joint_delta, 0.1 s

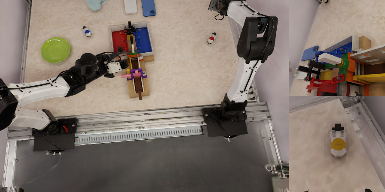R joints -1 122 90 -16 12 13, 561 -451 82, 66 -24 -72, -34 -94 0, 57. L joints -53 83 35 26 -2 46, 259 68 147, 59 -72 -37, -70 -22 -67, 37. Camera -143 -11 912, 28 -2 -96, -8 -100 0

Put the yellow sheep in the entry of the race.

R498498498506498499501 L500500500500500500501
